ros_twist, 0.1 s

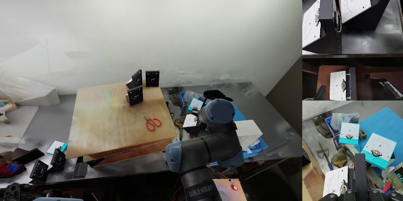R 526 -300 432, 51 -27 -82, -48 -88 -1, 16. L 342 614 75, 42 1 -91, 0 -100 -1, 88. Camera 144 5 1002, 67 -7 -74, -11 -99 0

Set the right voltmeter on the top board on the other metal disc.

right_twist: {linear: {x: -0.235, y: -0.104, z: -0.109}, angular: {x: 0.00, y: 0.00, z: 0.31}}
right_gripper: {position: 0.000}
left_twist: {linear: {x: 0.000, y: 0.000, z: 0.000}, angular: {x: 0.00, y: 0.00, z: 0.00}}
left_gripper: {position: 0.088}
